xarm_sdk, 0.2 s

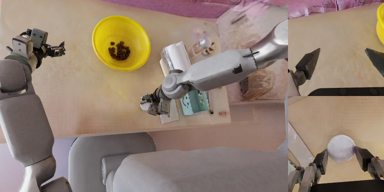R 257 -109 40, -9 2 -100, 24 97 0, 55. L 532 321 133, 77 -25 -59, -31 -95 1, 88. Camera 151 200 850, 17 -34 -92, -7 -94 33
right.set_servo_cartesian([257.1, -109.2, 39.8, -180.0, -5.1, 166.1])
right.set_gripper_position(534)
left.set_servo_cartesian([532.0, 320.8, 132.8, 179.4, -53.7, -17.4])
left.set_gripper_position(850)

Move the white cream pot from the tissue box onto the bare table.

right.set_servo_cartesian([256.0, -107.2, 21.7, -179.9, -5.2, 166.1])
right.set_gripper_position(142)
